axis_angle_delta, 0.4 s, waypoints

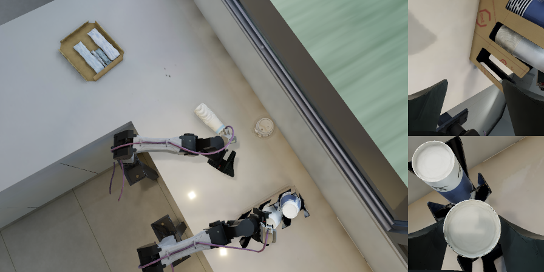R 411 -343 269, 85 -43 -31, -50 -85 -18, 69. L 379 -74 201, 49 -62 -61, 18 -61 77, 87. Camera 220 -142 1438, 12 20 -97, 86 -50 0

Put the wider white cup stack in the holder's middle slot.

right position: 0.4 0.0 -0.7; rotation: 0.59 0.60 -0.55 1.3; gripper: 2.9
left position: 0.0 0.0 0.0
